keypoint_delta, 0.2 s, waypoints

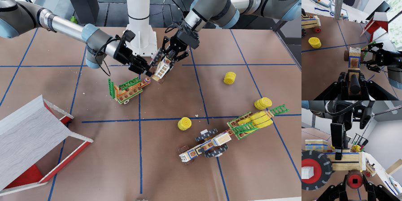R 22 477 374, 86 37 -34, -16 -46 -88, 52. L 95 464 433, -47 85 -25, -87 -40 29, 32. Camera 700, 4 90 42, 100 -5 0

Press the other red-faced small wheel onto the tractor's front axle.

R506502498497496490500505507 L501500499508504497491496504
